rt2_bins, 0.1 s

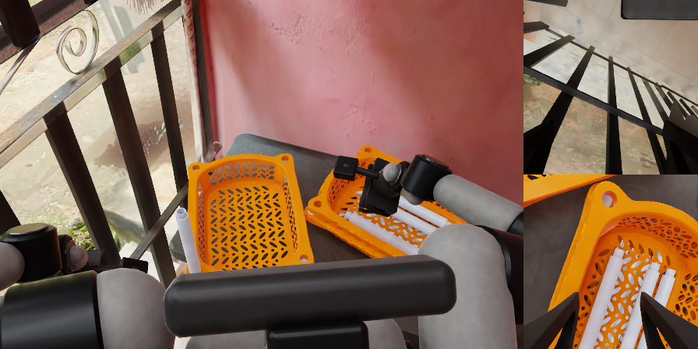R 499 -226 181, 40 22 -89, 88 -38 30, 50. L 267 302 224, -1 0 -100, -100 -1 1, 88. Camera -153 41 948, 70 -5 -72, -8 -100 -1

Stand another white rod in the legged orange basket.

0 132 119 117 140 136 113 111 128 128 128 128 128 128 5
